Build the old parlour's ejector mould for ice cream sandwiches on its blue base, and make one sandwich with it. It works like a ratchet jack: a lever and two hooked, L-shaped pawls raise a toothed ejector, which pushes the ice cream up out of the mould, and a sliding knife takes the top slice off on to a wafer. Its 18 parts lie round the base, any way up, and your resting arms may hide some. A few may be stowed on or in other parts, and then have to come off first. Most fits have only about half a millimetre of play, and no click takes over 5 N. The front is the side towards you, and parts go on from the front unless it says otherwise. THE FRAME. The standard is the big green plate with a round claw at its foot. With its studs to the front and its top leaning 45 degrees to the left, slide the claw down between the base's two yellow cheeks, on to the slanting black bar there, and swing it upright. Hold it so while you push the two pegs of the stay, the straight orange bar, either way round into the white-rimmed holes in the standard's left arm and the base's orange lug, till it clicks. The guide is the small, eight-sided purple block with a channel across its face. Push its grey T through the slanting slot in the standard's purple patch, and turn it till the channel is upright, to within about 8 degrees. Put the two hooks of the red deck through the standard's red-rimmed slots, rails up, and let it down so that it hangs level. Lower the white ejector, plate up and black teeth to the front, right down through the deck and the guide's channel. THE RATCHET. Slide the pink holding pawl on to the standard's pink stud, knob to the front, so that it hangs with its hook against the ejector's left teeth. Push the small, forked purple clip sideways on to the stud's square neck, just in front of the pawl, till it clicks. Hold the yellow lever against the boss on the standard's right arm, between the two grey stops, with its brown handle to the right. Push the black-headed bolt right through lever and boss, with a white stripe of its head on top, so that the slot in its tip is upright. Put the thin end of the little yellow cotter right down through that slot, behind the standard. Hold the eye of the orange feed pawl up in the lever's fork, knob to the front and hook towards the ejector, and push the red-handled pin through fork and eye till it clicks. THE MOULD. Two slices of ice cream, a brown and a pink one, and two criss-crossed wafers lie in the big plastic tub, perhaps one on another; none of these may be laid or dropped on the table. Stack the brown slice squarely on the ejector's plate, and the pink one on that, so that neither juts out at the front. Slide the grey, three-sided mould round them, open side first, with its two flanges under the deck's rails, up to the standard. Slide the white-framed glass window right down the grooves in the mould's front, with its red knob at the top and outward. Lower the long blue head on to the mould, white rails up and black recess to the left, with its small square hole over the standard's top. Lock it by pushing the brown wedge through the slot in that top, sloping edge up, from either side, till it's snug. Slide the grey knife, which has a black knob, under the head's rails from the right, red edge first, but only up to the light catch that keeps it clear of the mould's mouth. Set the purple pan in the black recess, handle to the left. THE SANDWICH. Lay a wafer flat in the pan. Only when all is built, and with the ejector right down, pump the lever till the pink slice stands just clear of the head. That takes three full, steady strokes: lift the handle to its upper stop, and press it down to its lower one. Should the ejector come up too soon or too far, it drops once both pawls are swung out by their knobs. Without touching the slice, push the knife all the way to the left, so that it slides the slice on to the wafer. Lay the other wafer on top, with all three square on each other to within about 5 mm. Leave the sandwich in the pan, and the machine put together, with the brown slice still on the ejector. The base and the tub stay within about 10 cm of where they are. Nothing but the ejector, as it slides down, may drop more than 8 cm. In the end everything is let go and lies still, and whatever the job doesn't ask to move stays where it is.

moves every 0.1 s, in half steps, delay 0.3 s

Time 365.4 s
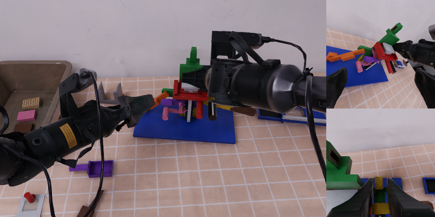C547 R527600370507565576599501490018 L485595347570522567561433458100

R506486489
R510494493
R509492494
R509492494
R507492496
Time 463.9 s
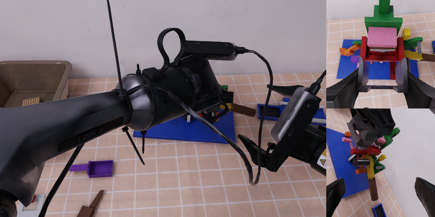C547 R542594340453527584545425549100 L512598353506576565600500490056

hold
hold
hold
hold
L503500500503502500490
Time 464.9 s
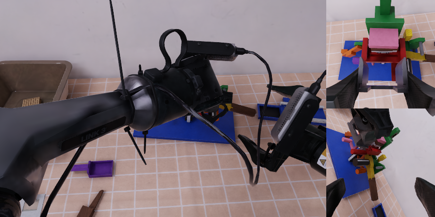C547 R542594340453527584545425549100 L511598354505575566599502490056

L507498507
L506498509
L504498510
L503500509
L501500510
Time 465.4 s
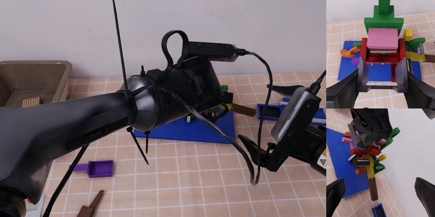C547 R542594340453527584545425549100 L512599354505575566599503490056

L503500509
L501500510
L501500507
hold
hold
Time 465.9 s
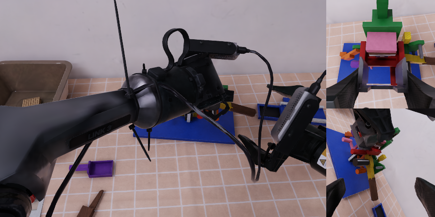C547 R542594340453527584545425549100 L512598356505575566599503489056

hold
hold
hold
hold
hold
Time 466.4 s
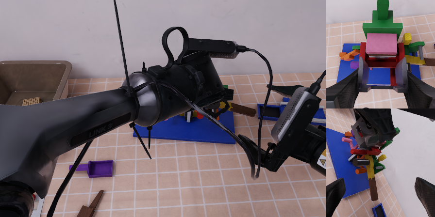C547 R542594340453527584545425549100 L512599356505575566599502490056

hold
L501500501
L501498504
L501498510
L501498516
L501498513
L501498513
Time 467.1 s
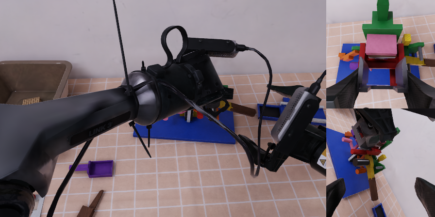C547 R542594340453527584545425549100 L513598357506575566599502490056

L501498513
L501498510
L501500510
L500498511
L500498508
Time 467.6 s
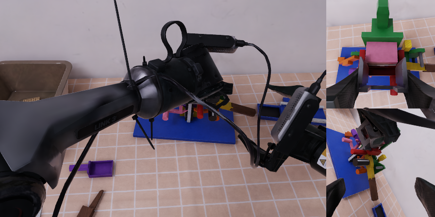C547 R542594340453527584545425549100 L513598360506575566599501489056

L501498510
L501498513
L500498511
L500498511
L501498513
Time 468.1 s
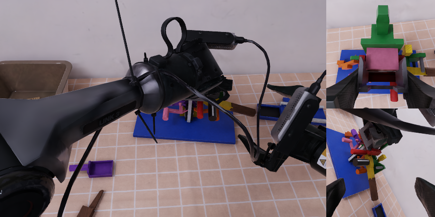C547 R542594340453527584545425549100 L513598363506575566599501489056

L501498510
L501498510
L501498510
L500498508
L501498504
